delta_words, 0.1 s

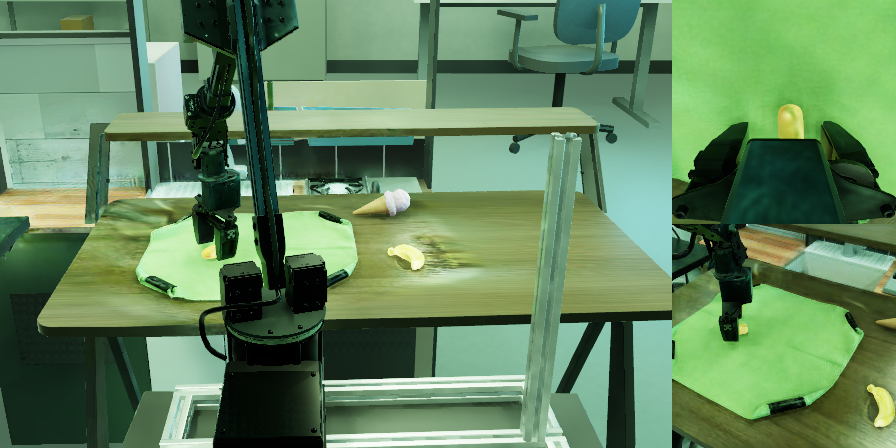R -165 422 976, -1 100 2, 57 3 -82, 55. Camera 445, 0 38 93, 100 0 0

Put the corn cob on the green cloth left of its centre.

R down 3 near 1 tipnear 1 open 1
